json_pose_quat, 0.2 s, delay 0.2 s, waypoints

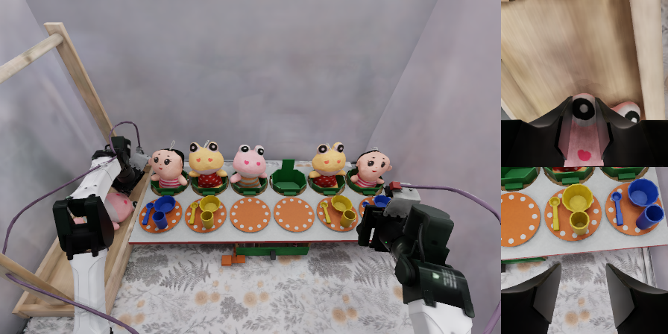R 264 -354 256, 86 -7 -51, -8 -100 0, 54. L 541 430 54, 37 20 -91, -31 -90 -32, 27. Camera -68 -24 810, 70 -3 -71, -1 -100 3
{"right": {"position": [0.264, -0.354, 0.256], "rotation": [0.021, 0.867, -0.036, 0.496], "gripper": 0.054}, "left": {"position": [0.541, 0.430, 0.054], "rotation": [0.135, -0.960, 0.184, -0.165], "gripper": 0.027}}

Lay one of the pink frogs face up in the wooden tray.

{"right": {"rotation": [0.022, 0.866, -0.035, 0.499]}, "left": {"position": [0.541, 0.434, 0.060], "rotation": [0.142, -0.958, 0.186, -0.168], "gripper": 0.000}}
